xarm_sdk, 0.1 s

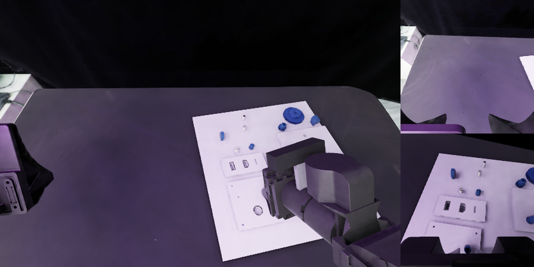R 335 -171 41, 69 16 -71, 25 -97 2, 25. L 332 256 214, 74 2 -68, 1 -100 -2, 73. Camera 215 6 491, 55 -5 -84, -8 -100 1
right.set_servo_cartesian([334.6, -170.8, 41.5, 178.3, -44.9, 15.9])
right.set_gripper_position(291)
left.set_servo_cartesian([332.3, 255.9, 213.7, -178.0, -47.4, -0.8])
left.set_gripper_position(842)

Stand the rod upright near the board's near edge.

right.set_servo_cartesian([349.6, -183.5, 79.7, 179.8, -46.8, 13.1])
left.set_servo_cartesian([332.3, 256.0, 213.5, -177.9, -47.3, -0.8])
left.set_gripper_position(849)
